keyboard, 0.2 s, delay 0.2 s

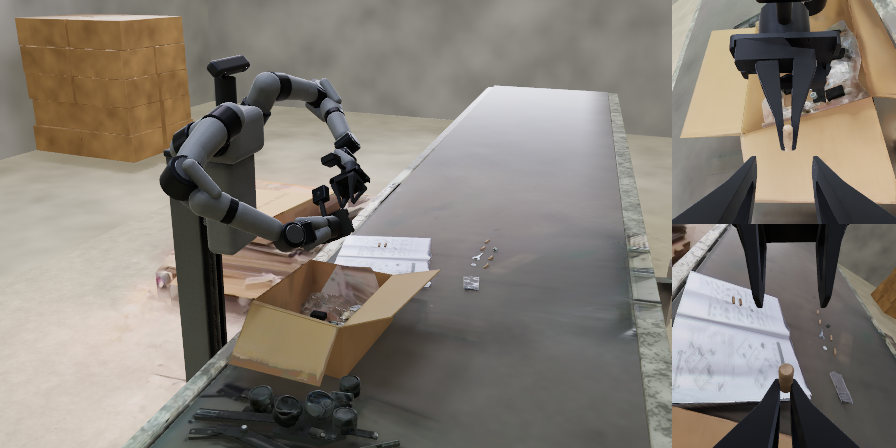R 33 614 1685, 48 22 85, 81 -48 -34, 6. L 32 569 1734, -9 48 -88, -79 50 35, 35. Camera 839, 0 34 94, 100 0 0

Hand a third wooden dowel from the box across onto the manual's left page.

R> d1 r1 w3 l1 x6 L> s1
